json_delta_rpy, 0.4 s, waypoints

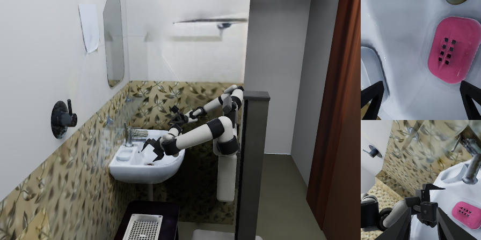R 401 -296 140, 62 78 7, 57 -39 -73, 28. L 494 -86 4, 67 -6 -74, -74 4 -67, 89. Base. Camera 31 1564 849, 15 -93 -34, -99 -16 0

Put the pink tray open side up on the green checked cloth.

{"right": {"position": {"x": -1.2, "y": -1.4, "z": -1.3}, "rotation": {"roll": 0.8, "pitch": 0.2, "yaw": 0.0}}, "left": {"position": {"x": 8.5, "y": -5.4, "z": -26.9}, "rotation": {"roll": 10.4, "pitch": 17.1, "yaw": 2.8}, "grip": 1.00}, "base": {"forward": -0.1, "left": -0.1, "turn_left": 0.0}}
